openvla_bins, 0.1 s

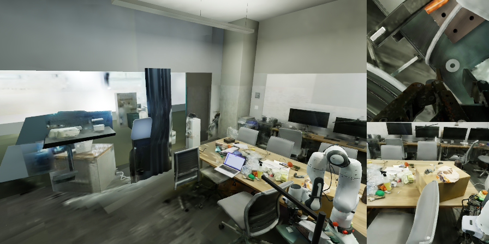R 896 842 1440, 3 97 24, -51 22 -83, 33. Camera 1215, 0 -97 -26

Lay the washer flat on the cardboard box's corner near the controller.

128 128 128 128 128 128 96
